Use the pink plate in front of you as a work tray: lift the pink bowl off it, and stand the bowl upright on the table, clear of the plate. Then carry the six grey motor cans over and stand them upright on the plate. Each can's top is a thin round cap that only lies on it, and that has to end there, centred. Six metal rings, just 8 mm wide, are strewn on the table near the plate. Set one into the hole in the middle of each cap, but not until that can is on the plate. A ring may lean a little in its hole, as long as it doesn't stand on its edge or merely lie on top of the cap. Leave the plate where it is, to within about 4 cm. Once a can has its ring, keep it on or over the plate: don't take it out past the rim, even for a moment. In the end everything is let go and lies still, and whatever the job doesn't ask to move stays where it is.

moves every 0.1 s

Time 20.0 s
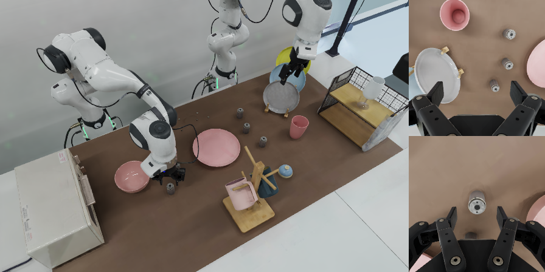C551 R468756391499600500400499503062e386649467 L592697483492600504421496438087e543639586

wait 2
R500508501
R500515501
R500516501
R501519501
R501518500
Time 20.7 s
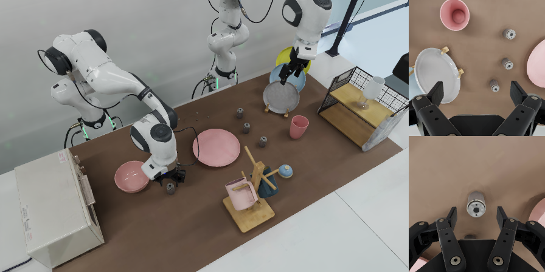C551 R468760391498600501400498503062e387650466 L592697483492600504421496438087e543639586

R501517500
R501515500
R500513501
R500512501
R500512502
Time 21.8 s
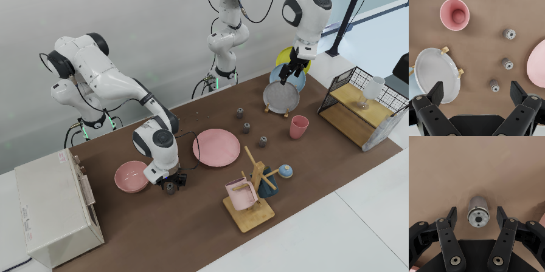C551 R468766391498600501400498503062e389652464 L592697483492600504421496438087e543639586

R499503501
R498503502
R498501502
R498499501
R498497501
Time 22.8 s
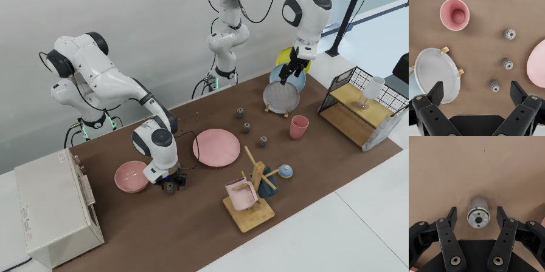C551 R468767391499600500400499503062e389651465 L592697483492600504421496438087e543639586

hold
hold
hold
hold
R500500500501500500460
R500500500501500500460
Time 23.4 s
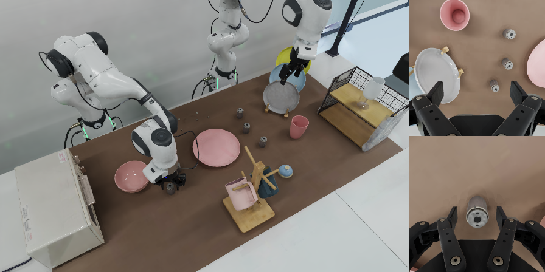C551 R468767391499600500400499503053e389651465 L592697483492600504421496438087e543639586

R500500500501500500460
R501500500501500500460
R501500500501500500468
R501500500501500500468
R501500500501500500468
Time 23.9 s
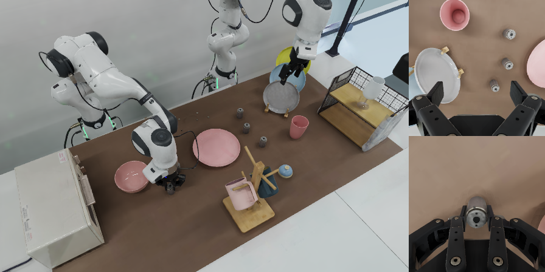C551 R468767391499600500400499503032e389651465 L592697483492600504421496438087e543639586

hold
hold
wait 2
R502491499
R502482499
R503468499
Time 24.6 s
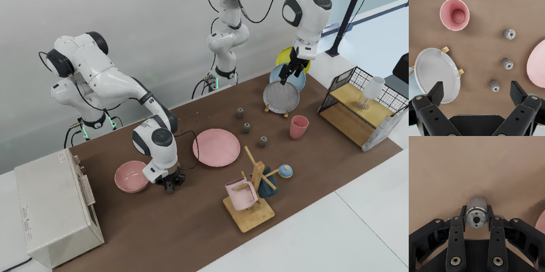C551 R468765391498600501400498503032e388651465 L592697483492600504421496438087e543639586

R502456499
R502460500
R508459507
R515461513
R519465516
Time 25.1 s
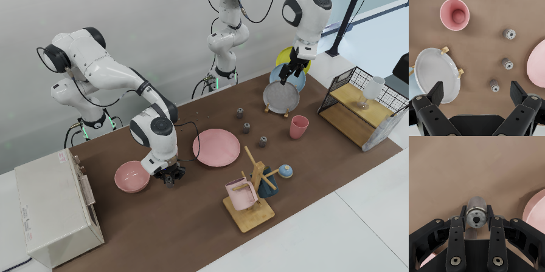C551 R469751392497600500400497503032e386648468 L592697483492600504421496438087e543639586

R529475523 L498506496500503500500
R535484528 L495512493499507499500
R539492531 L493517490499510499500
R541497532 L490526485499511499500
R543499530 L488532481499512498500
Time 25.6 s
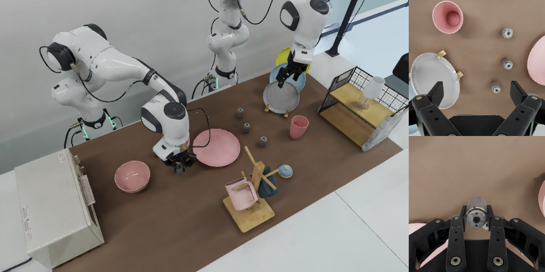C551 R480745403498600500400498502032e388648471 L590701480492600503417495445087e542639585

R543501527 L487535480499512498500
R543502525 L486539478499512498500
R543503524 L486541478499512498500
R543503523 L487542477499512497500
R533503515 L491532483499509497500
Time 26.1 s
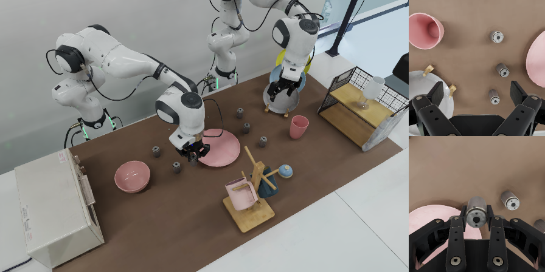C551 R493745414499600501400499502032e393650472 L584715472493600503410495457087e543640581

R533502515 L491532483499509497500
R535502516 L491532482499510497500
R539501520 L489537479499511497500
R533502515 L492530483499509497500
R534503516 L491532481500509497474
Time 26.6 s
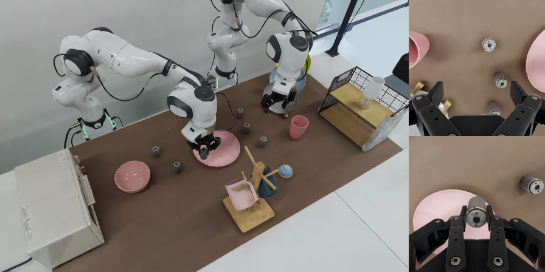C551 R504745423499600502400499503032e399653473 L579727466494600502406495466086e544642576

R535503516 L491534480499510497474
R538503518 L489538477499511497476
R532503513 L491531482499509497492
R533512513 L492533484499510497500
R534520513 L494535485499511497500
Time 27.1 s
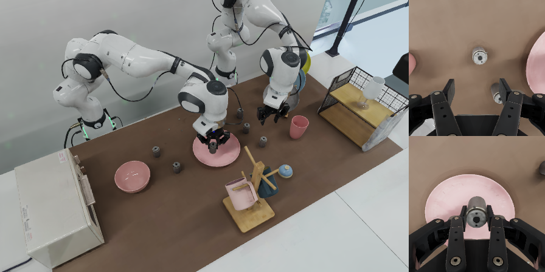C551 R514746431499600502400499503032e405657473 L575739459496600502403496477062e545644570

R534524514 L495536486499512497500
R530530511 L497536490499512497500
R525531506 L499532493499512497500
R520529501497500498490 L500527496498511497500
R517524498497500498490 L501520498498509498500
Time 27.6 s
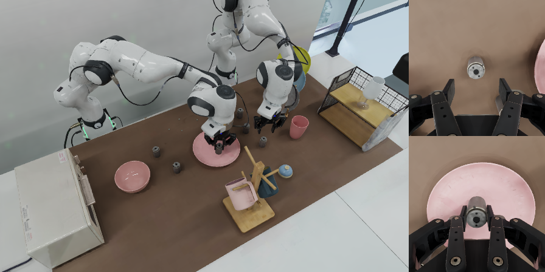C551 R520756437498600503400497502032e411663472 L573751456497600502401497490062e547646566

R514519497497500498490 L501515499498509498500
R513515498497500498490 L502511499499509497500
R513513498497500498490 L502509499499508497500
R513512498497500498490 L502509498499508498500
R512512498497501498490 L501510498499507498500
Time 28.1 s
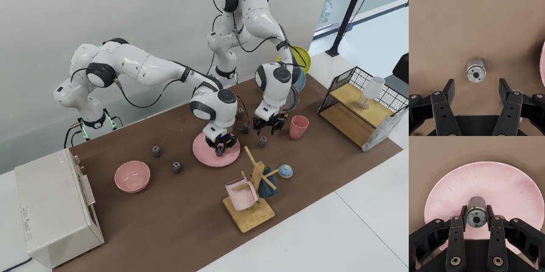C551 R521761437497600503400497502032e412665472 L573754456498600501400498498062e547647565

R512510497497501498490 L502508498499506498500
R512510497497500498490 L502507498499504498500
R512510497497500498490 L502505498499503498500
R512508497496500498490 L502503498499502498500
R511507497496500498490 L502503498
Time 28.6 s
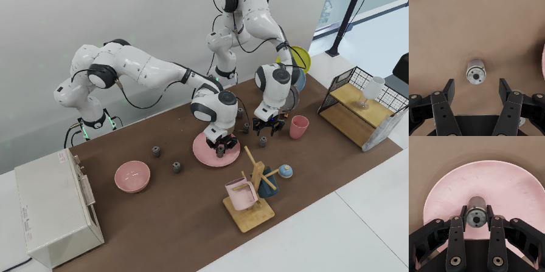C551 R522764438497600503400497502032e413666472 L573755456499600501400499501062e547647565

R511505497497500498490 L502503498
R510504496497500498490 L501503499
R510503496497501498490 L501502499
R510503496497501498490
R508503497
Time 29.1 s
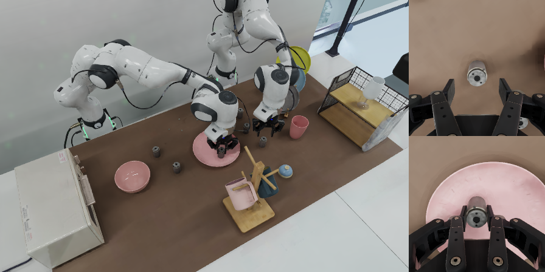C551 R523764437499600501400498503032e414667472 L574756456500600500400500502062e547647565

R506503498
R503502499
hold
hold
hold
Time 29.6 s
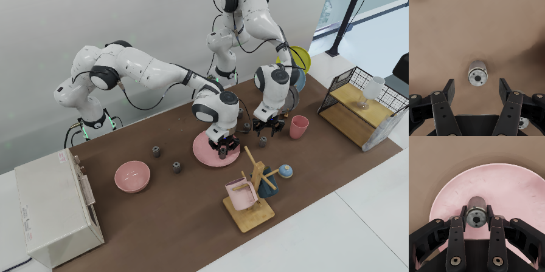C551 R525765437499600500400499503032e415668472 L574756456500600500400500502062e547647565

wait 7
R499501500 L499508500
R499503500 L499515500
R499503500 L499517500
R499503500 L499519501
R499503500 L499517501
R499504500 L499514502
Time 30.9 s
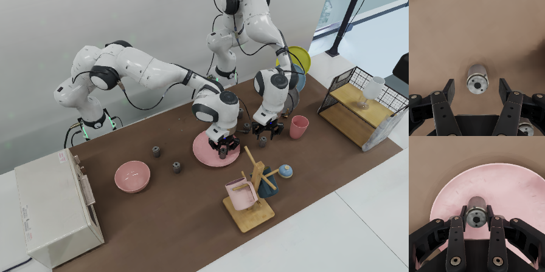C551 R525765437499600500400499503032e415668472 L574761455500600500400500503062e548648563

R499504500 L499512502
R499503500 L499511502
R499502500 L499510502
L498511502
L498509502
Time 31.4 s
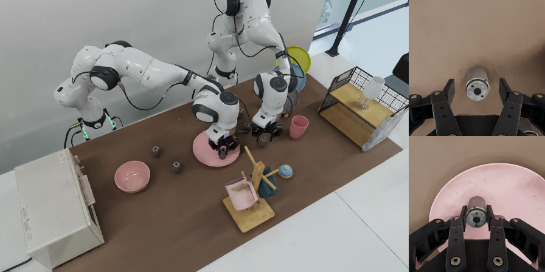C551 R525766437499600500400499503032e415668471 L574765455500600500400500503062e548649561

L499507502
L499504502
L499502502
L499501503
L499501503
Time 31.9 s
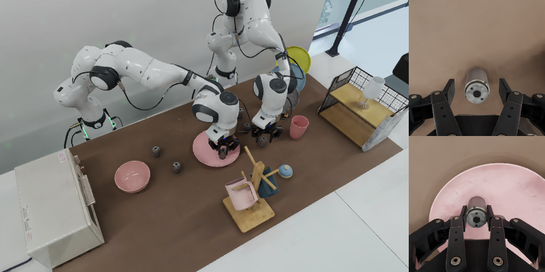C551 R525766437499600500400499503032e415668471 L573766455500600500400500503062e549649561

L499501503
L499500502
L499499502
L499498501
L499498501
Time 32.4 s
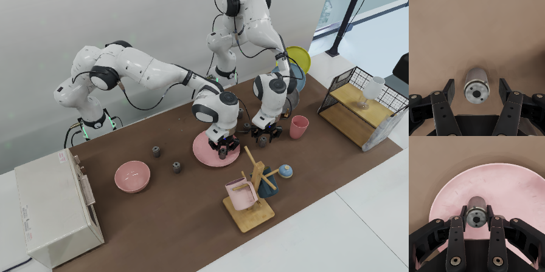C551 R525766437499600500400499503032e415668471 L573767456500600500400500503062e549649561

L499498501
L499498501
L500498501
L500498501
L501498501
L501498501
L501498502
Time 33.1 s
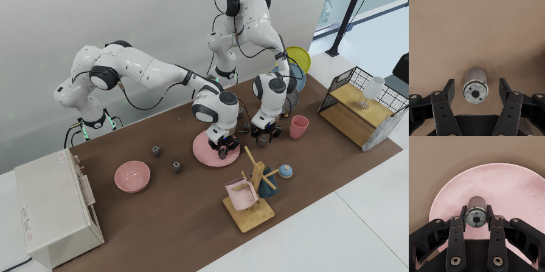C551 R525766437500600500400500503032e414667471 L573767456500600500400500502062e548649561

L501499502
hold
R499501500500500500514 L501500501500500500460
R499501500500500500512 L501500501500500500460
R499501500500500500512 L501500500500500500460
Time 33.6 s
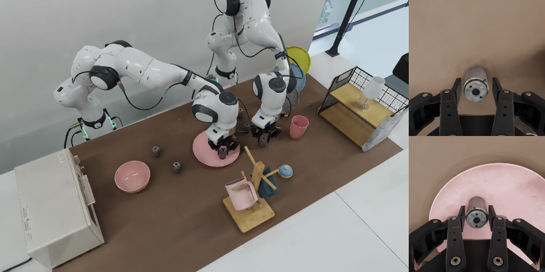C551 R524766437500600500400500503041e414667471 L573766456500600500400500502039e548649561

R499501500500500500506 L500500500500500500460
R501497500 L500500500500501500467
R502494500 L500500500500501500467
R502493500 L500500500500501500467
R502493500 L500500500
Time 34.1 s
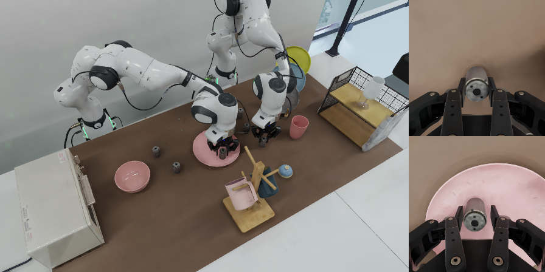C551 R524767437500600500400500503044e414667471 L573766456500600500400500502033e548649561

R502494500 L500500500
R501496501
R500498501 L500500500
R499488501 L500491500
R498478501 L500481500
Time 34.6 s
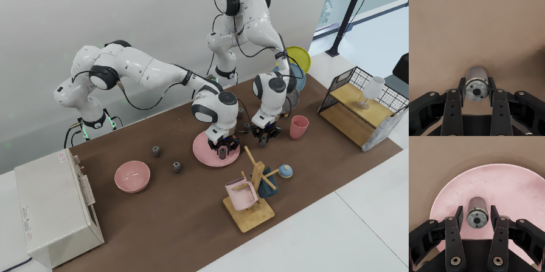C551 R525765437500600500400500503044e414667472 L573766456500600500400500503033e548649562

R492466499 L500464500
R486458497 L499450500
R473467493 L490447498
R461478489 L480450495
R451490488 L471458493
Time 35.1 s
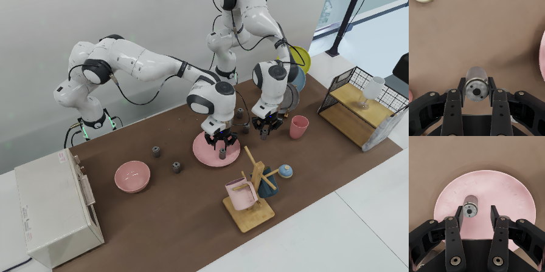C551 R519752433499600498400500504044e409661473 L572751456503600499400503504033e545645567

R445499488502498501500 L460473491501499503490
R445502490503498500500 L453485489501498503490
R447503491503498498500 L448494488501497503490
R461503497503499497500 L460497490501497503490
R461503497503499497500 L461498490501497503490
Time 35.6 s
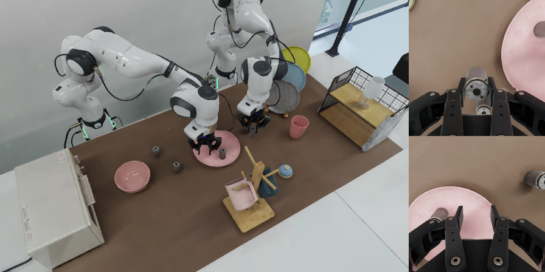C551 R502752426497600497400497503044e398653474 L556746454502600499400502505033e541644569

R459503496503499497500 L461498490502497503490
R454504493503499497500 L456499488502497503490
R463503495503500497500 L464499489502498502490
R464503495503500497518 L463506488501498502490
R464504495503500497518 L464514487502498502490
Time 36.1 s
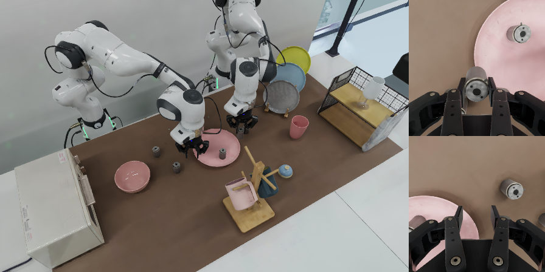C551 R489753422496600498400496503052e391648476 L543746452501600499400502505032e539644568

R462506494503499496517 L461521485502498502490
R463507493503500496500 L467530484501498502490
R467506495503500496500 L476534483
R473505497503500496500 L485533485
R480504500502500496500 L491529487
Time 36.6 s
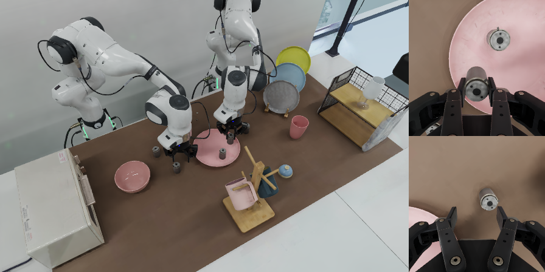C551 R478755418496600498400496503062e386645478 L533755451500600500400500505032e538647563

R485503501502500496500 L493523489
R488502501502500496500 L493519491
R490501501503500496500 L493515491
R491501500503500496500 L493514492
R492501500503500496500 L493513492
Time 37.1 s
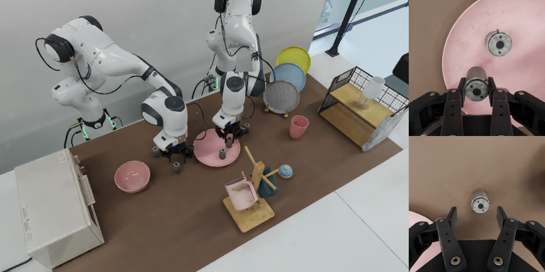C551 R474756418496600498400496503062e384644479 L532760450500600500400500505032e538648561

R493501500502500496500 L493512492
R495500501502500496500 L494512491
R496499502502500496500 L494513491
R497499502502500496500 L494511491
R497499502502500496500 L495509492
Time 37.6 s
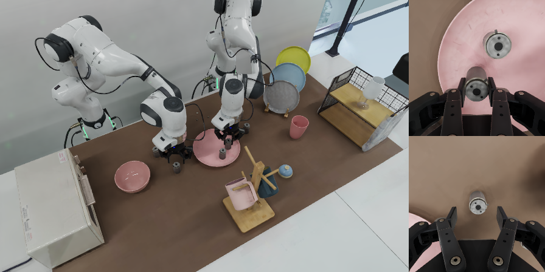C551 R473756418496600498400496503062e383644479 L531763450500600500400500505032e538649560

R498499502502500496500 L495507492
R497499502502500496500 L496505492
R498499501 L496505492
L496505492
L497504493
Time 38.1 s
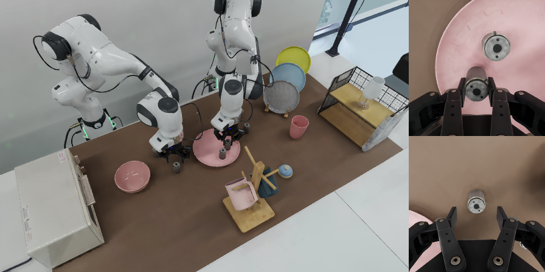C551 R472756418500600500400500503062e382643480 L530764449500600500400500504032e538649559

L498503493
R502501500 L500501494
R502501500 L501499495
R502501500 L502498497
R502501500 L501498499
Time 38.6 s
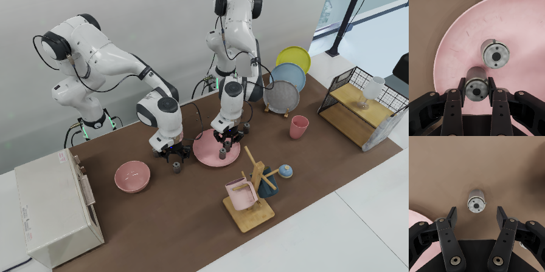C551 R472756418500600500400500503062e382643480 L530765447500600499400500503032e539650557

R502501500
R502501500 L499499503
R502501500 L499500503
R502501500 L500500503
L501500503
L501500502
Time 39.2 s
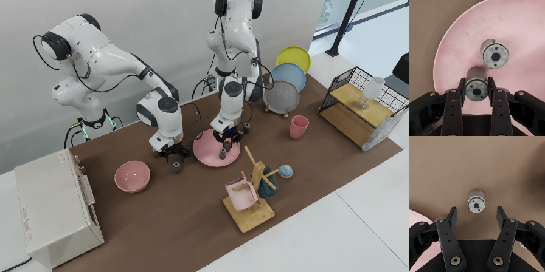C551 R472756418500600500400500503062e382643480 L530765447499600500400499503032e539650557

hold
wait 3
R501510499 L501501501
R501517499 L501503501
R501518499 L501503501
R500519500 L500503501
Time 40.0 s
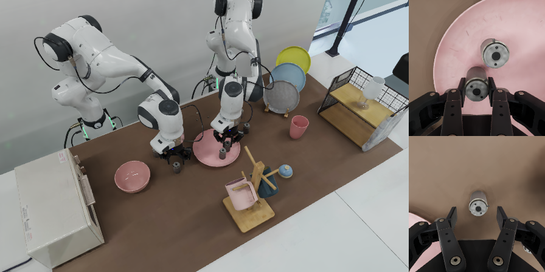C551 R473759418500600500400500503062e383644479 L530765448500600500400500503032e539650557

R498517500 L500503501
R498514500 L500503501
R497511501 L500504501
R497510501 L500504501
R497510500 L500503501
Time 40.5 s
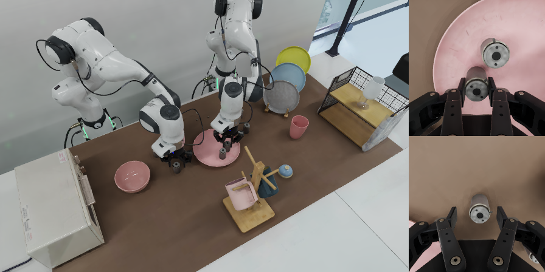C551 R474764418500600501400500503062e385645477 L530765448500600500400500503032e539650557

R496510500 L500502500
R496509500
R496506500
R496503500
R496501500
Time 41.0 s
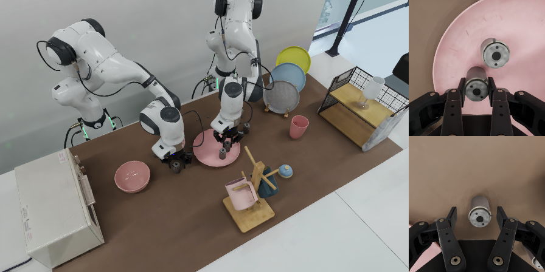C551 R473767418500600501400500503062e386645476 L530765448500600500400500503032e539650557

R497501500
R497500500
R497500500
R497499499
R497499499
R498498499
R498498499
R498498499
R498498499
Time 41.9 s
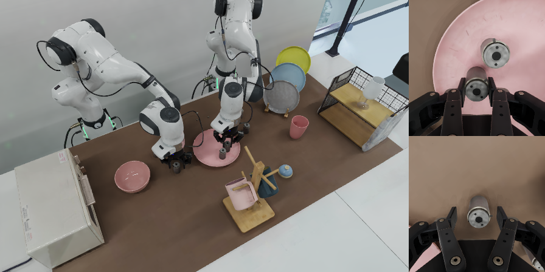C551 R473767418500600501400500503062e386645476 L530765448500600500400500503032e539650557

R498498499
R498498499
R498499500
hold
hold
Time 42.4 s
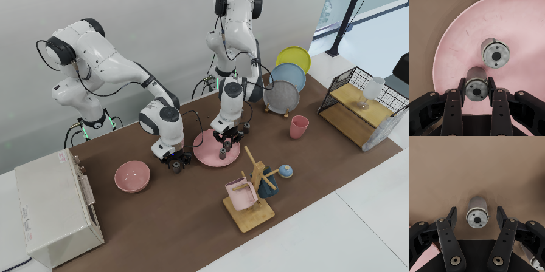C551 R473767418500600500400500503062e386645476 L530765448500600500400500503032e539650557

hold
R501500500500500500460 L500502500500500499514
R501500500500500500460 L500502500500500499512
R501500500500500500460 L500502500500500500512
R501500500500500500460 L500501500500499500506
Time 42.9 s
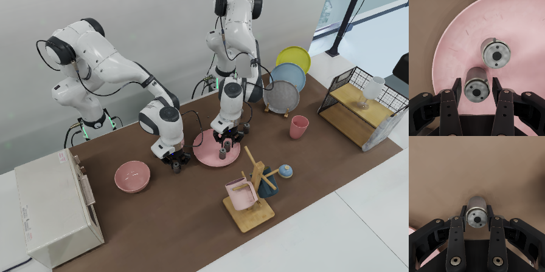C551 R472767418500600500400500503032e385645476 L530766448500600500400500503044e539651557

R501500500500500500468
R501500500500500500468 L500496499
R501500500500500500468 L499496499
L499496499
L500496499
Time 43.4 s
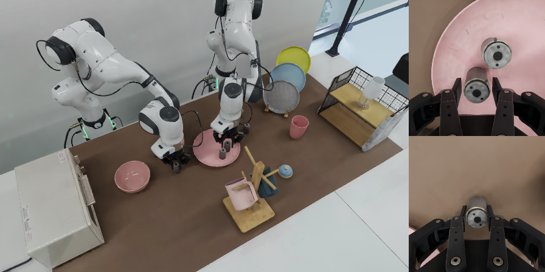C551 R472767418500600500400500503032e385645476 L530766448500600500400500503044e539651557

L500496499
L500497500
R501490500 L500487501
R501481500 L500476502
R501465500 L504465507
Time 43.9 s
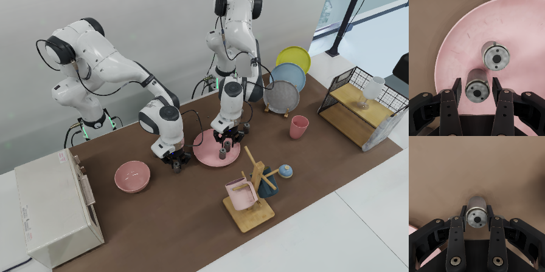C551 R473765418500600499400500503032e385645477 L530763447500600499400500502044e539650558

R500450500 L506457512
R508446505 L515463524
R516447510 L522473534
R521457513 L525484539
R531473518 L528495544501502502500
